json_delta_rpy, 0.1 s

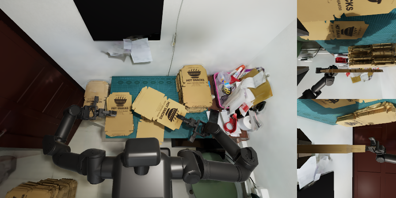R 312 -252 209, 47 88 6, -3 -5 100, 13. L 345 227 190, 2 -96 -27, -4 -27 96, 55. Camera 65 -36 1237, 36 1 -93, 0 -100 -1

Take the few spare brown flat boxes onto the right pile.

{"right": {"position": {"x": 3.7, "y": -10.7, "z": 0.4}, "rotation": {"roll": 0.0, "pitch": 0.0, "yaw": -4.2}, "grip": 0.00}, "left": {"position": {"x": 10.6, "y": 6.1, "z": -1.2}, "rotation": {"roll": 3.9, "pitch": -0.9, "yaw": 0.8}, "grip": 0.56}}
